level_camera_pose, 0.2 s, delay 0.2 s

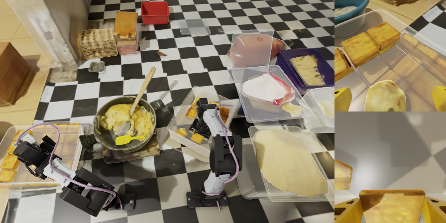R 190 878 429, 0 100 0, 87 0 -50, 58. L -597 768 307, -70 46 55, 62 1 79, 80. Camera 967, 1 83 55, 100 -1 0
R547720357500600500587500450058 L351692327430546555562501579080

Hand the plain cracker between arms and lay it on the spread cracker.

R538697354502600502579499439056 L382687340460560569586499551076
